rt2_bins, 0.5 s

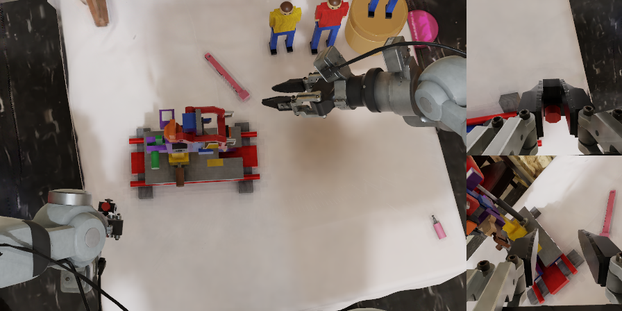R 479 -133 157, 34 78 -53, 63 -60 -48, 40. L 366 194 59, 24 -8 -97, 32 95 1, 16. Camera 107 33 1359, 23 -6 -97, -25 -97 0

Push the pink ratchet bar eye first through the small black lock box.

0 146 133 82 58 128 100 170 128 128 128 128 128 128 255
